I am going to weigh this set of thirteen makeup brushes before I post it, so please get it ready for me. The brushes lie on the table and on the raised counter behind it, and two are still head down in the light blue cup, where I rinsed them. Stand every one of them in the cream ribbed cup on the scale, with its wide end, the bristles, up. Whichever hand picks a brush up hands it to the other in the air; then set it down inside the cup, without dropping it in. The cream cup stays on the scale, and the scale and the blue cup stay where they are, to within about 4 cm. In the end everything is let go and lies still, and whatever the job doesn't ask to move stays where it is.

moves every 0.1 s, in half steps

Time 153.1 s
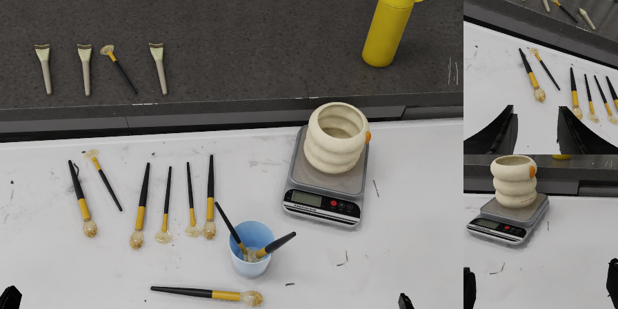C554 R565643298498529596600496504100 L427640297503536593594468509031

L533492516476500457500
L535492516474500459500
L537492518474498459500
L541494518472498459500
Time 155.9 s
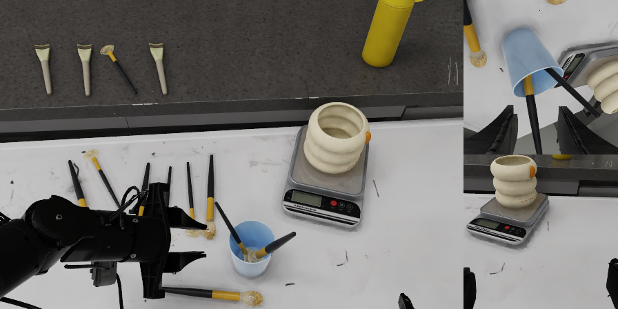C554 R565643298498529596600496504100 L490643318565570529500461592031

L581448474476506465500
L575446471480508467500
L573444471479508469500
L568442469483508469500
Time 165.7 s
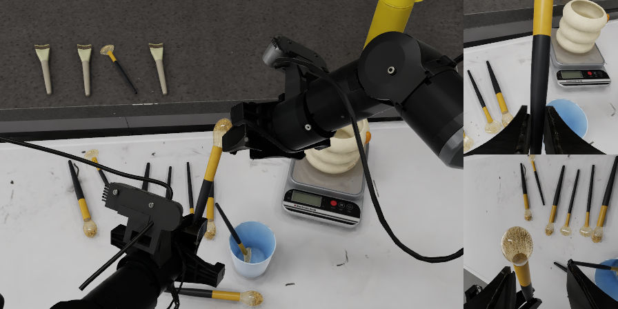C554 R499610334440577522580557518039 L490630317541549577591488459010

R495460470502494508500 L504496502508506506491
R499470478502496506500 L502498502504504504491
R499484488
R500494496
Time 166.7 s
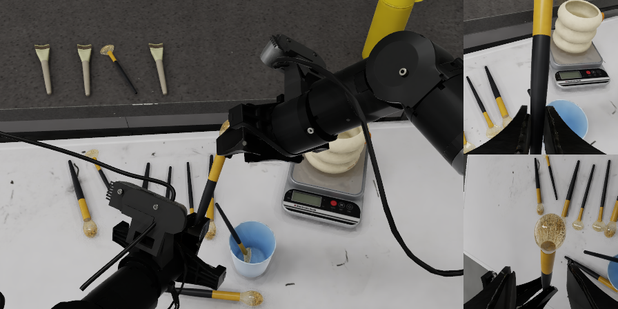C554 R496606329437575521577560521039 L490630317543548577589492456010

R471542517
R475542519
R479538517
R485530515
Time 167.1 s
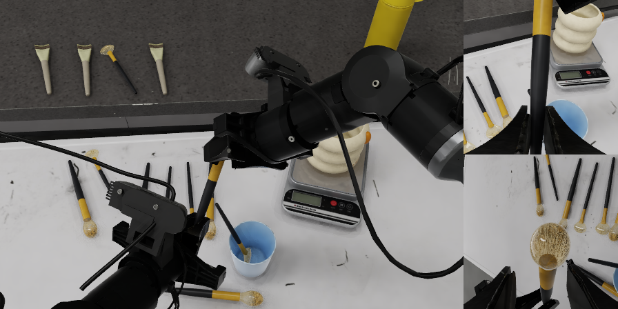C554 R493610330437575520577560521039 L490630317543548577589492456010

R489522514
R493516512498502500461
R496514510498502500461
R498512510500502500478
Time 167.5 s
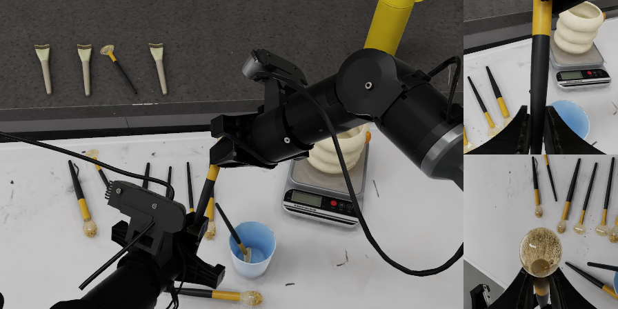C554 R492612331437575520577560520013 L490630317542548577589492456010

R496508506500502500488
R496508506500502500489
R496508506500502500489
R498508504
R498506504
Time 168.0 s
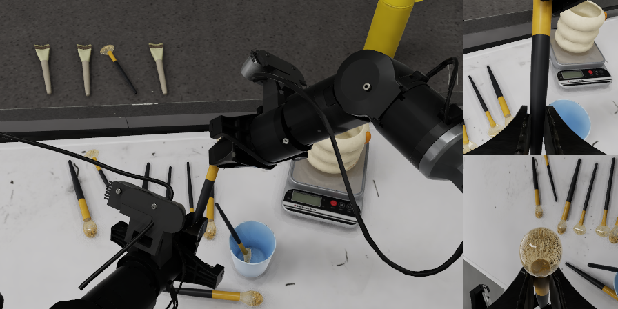C554 R492612331437575520577560520013 L490630317542548577590492456010

R500504504 L504498498500500498521
R500504504 L504496498500500500521
R500502504 L495486480500502500515
R502498498 L484476463
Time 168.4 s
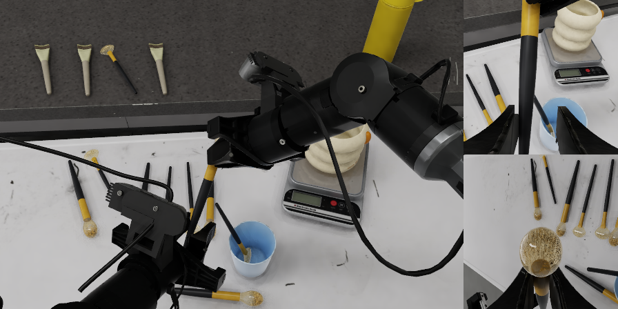C554 R491613332437575521578560519013 L490629316543548576589492455029

R513492517508498498490 L476468453504504508500
R520488537516498499490 L476470449507508516500
R524476553524498499490 L486484463511514531500
R525466563528500501490 L497492476512518537500
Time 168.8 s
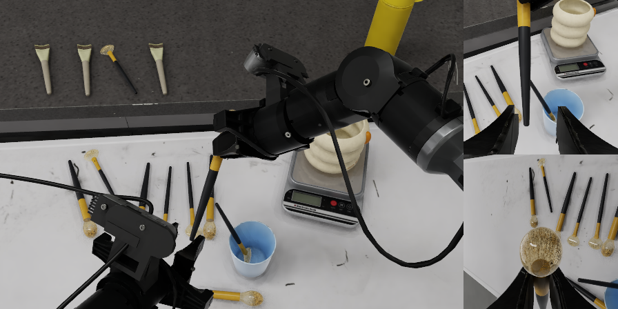C554 R493612337437574525578558524013 L487625309541549577587502451029

R527456563530500503490 L509496486514520541500
R529450559530500503490 L516492491516522539500
R535448556532500503490 L520494495516524541500
R540446554532502503490 L524502497514524541500
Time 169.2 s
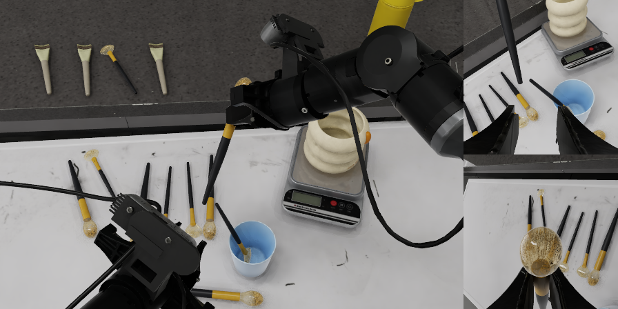C554 R498607346436568536577555532013 L488623308538551577579525444029

R546446552532502501490 L526506497514524543500
R550444550532504499490 L526506497514524543500
R554446547532504497490 L524506497514524541500
R558448545532506495490 L524506499512524541500
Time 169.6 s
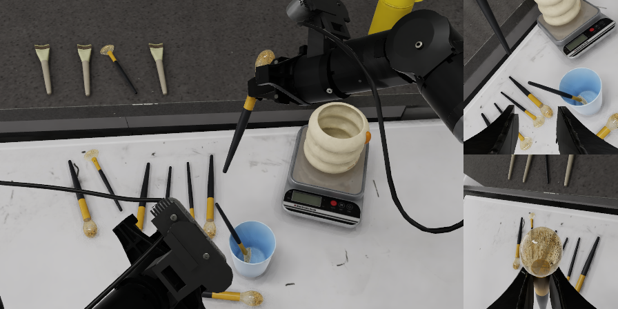C554 R504603353437564544578550538013 L490624308535554576565545438029

R562450541532506493490 L524506499512526541500
R564450539532506491490 L526508499512526541500
R566452537533506489490 L524508499512526539500
R568456535533506487490 L524508499510524539500
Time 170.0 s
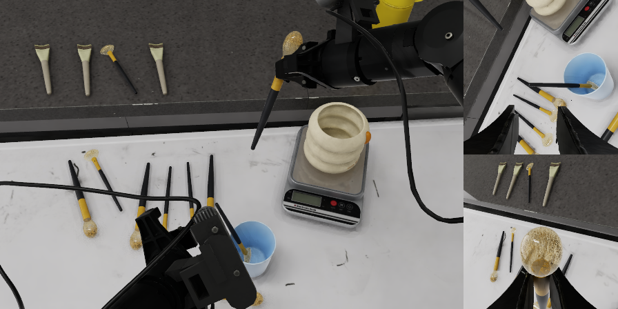C554 R515600360442560554581540542013 L492625308530558576541564435029

R571464533531506483490 L524508499510526539500
R571472533529506481490 L522510501510526539500
R571482531525506479490 L522510501510526539500
R573490529525506477490 L522510501508526538500
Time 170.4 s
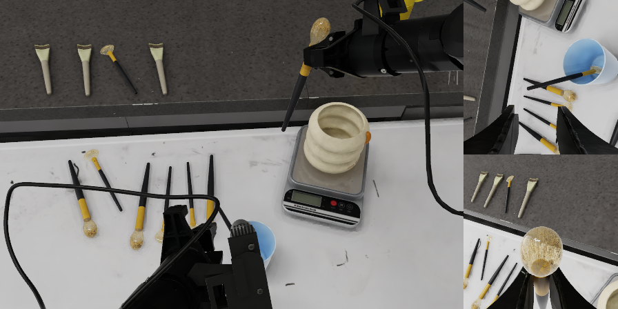C554 R525600365448558562585528545013 L493627308526561575516573434029

R571502529521506475490 L520510501508524538500
R571510527519506473490 L520510503508524538500
R569514527517504471490 L518510503508524538500
R567520529517504471490 L516510503506526538500
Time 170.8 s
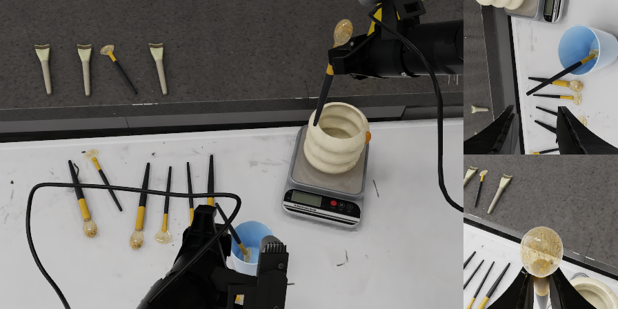C554 R534604369456560567588513545013 L495628309521564574489576436029

R565518529515504473490 L516512503506526538500
R563514527515504475490 L514512505506524536500
R545504520511504482490 L512512507506524536500
R530496511509502488490 L512512507504524536500
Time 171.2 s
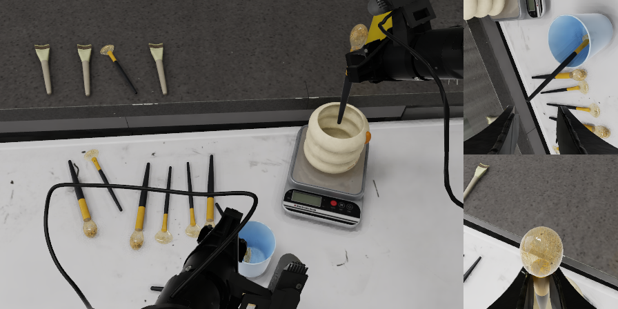C554 R541608372463561570589503545013 L496630310517567573467573440029

R518490507506502494490 L512512507504524538500
R516488505506502494490 L510512508504524538500
R514488505506502496490 L506514510504522538500
R514488505506502496490 L503514512504522538500
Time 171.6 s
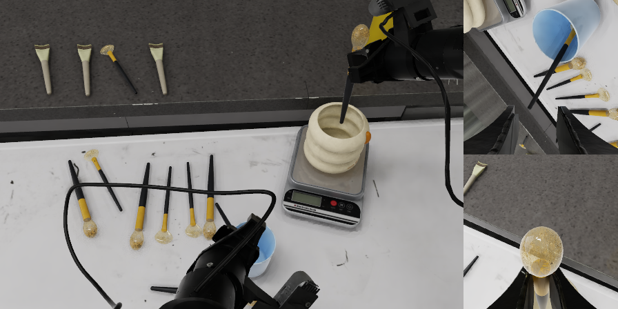C554 R542608372463561571589501545013 L497633311509569571440561449029

R512490505506502496490 L501514514502522538500
R508490502 L501514516502522538500
R504492500 L497516520502520538500
R502494498 L495518524502520538500
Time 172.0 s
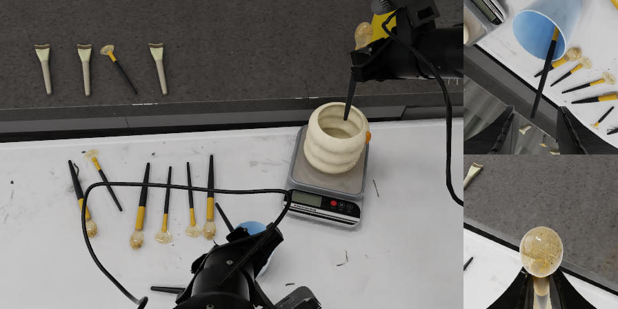C554 R543608373465560572589499545013 L498637313502571570421544458029

R500494498 L493518526502516534500
R500494498 L493514528503514528500
R500494498 L493506524503510520500
R500496500 L495502522505506512500
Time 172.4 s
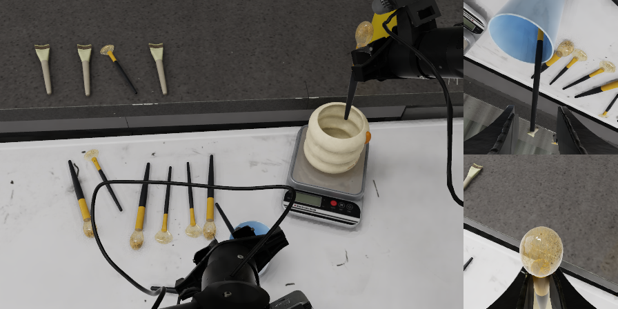C554 R543608373465560572589499545013 L497641316496572569412530464029

L495500522506504506500
L495500522506502504500
L495500522506502504500
L497500524506504504500
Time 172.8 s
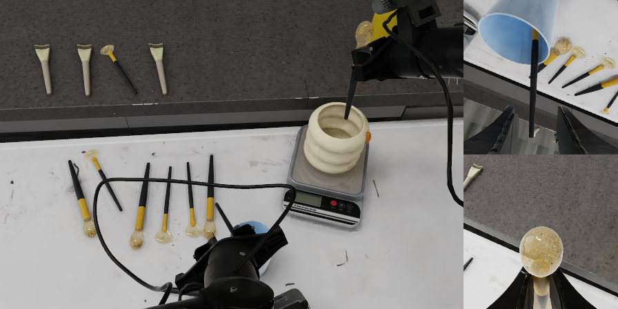C554 R543607373465560572589499545013 L496643318493572569410526465029

L499496518506504500500
L501492514506504498500
L502488510504502496500
L500490508
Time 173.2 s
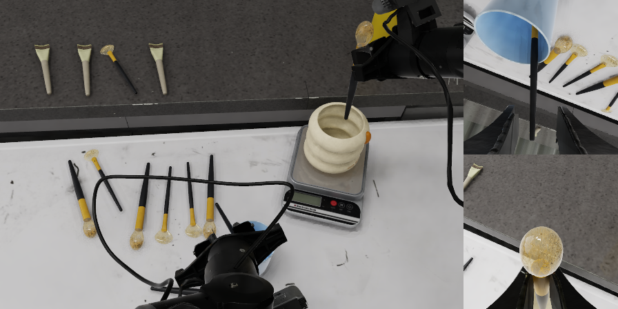C554 R543607373465560572589499545013 L496643319493571570410525465029

L500490508
L500490508
L500490506
L498492504
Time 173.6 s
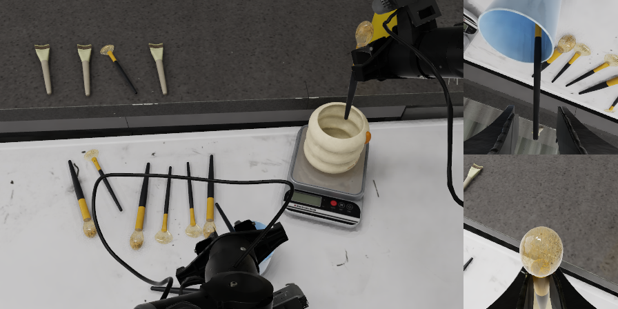C554 R543607373465560572589499545013 L497643320494571570409526466029

L498494502
L498494500
L498496500
hold
